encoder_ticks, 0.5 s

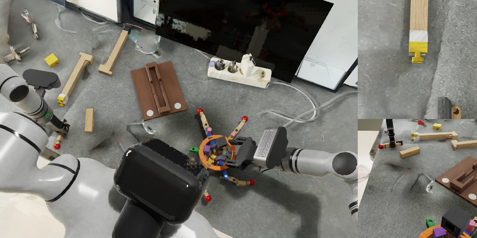R joints 35 83 -125 -78 107 60 -80, 300 -51 132, -5 71 -71, 100 7 0, 50. L joints 10 -56 130 97 -70 -44 -30, 120 444 20, 2 -1 -100, 26 -96 2, 15. Camera 2 -65 1013, 32 19 -93, 51 -86 0
2449,2996,626,1164,3266,2729,1142,50,2163,1412,3523,3148,1253,1551,1705,15

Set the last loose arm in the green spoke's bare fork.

2467,3067,594,1206,3227,2687,1145,46,2116,1486,3521,3299,1280,1486,1729,0
